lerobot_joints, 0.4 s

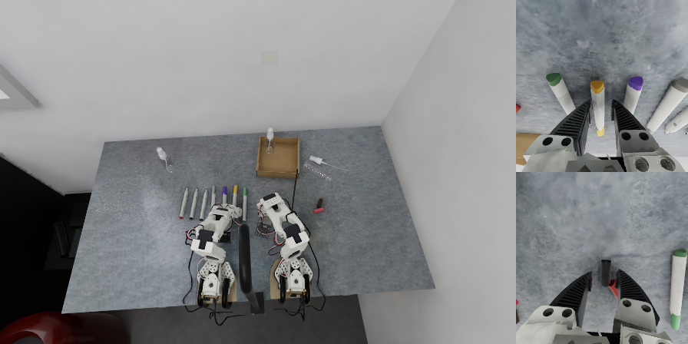R joints -25 1 34 60 53, 156 -47 30, -3 -2 -100, 30 95 -3, 24. L joints 7 -3 54 18 101, 192 75 14, 37 -9 -93, 9 99 -6, 19. Camera -135 -18 891, 48 0 -88, -4 -100 -2
{"right_j1.pos": -24.9, "right_j2.pos": 0.6, "right_j3.pos": 33.7, "right_j4.pos": 59.8, "right_j5.pos": 53.2, "right_grip.pos": 21, "left_j1.pos": 6.9, "left_j2.pos": -2.8, "left_j3.pos": 54.3, "left_j4.pos": 18.3, "left_j5.pos": 100.6, "left_grip.pos": 17}

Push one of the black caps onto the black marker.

{"right_j1.pos": -24.1, "right_j2.pos": 0.9, "right_j3.pos": 32.4, "right_j4.pos": 58.8, "right_j5.pos": 52.9, "right_grip.pos": 22, "left_j1.pos": 7.2, "left_j2.pos": -11.3, "left_j3.pos": 53.2, "left_j4.pos": 28.1, "left_j5.pos": 100.9, "left_grip.pos": 21}
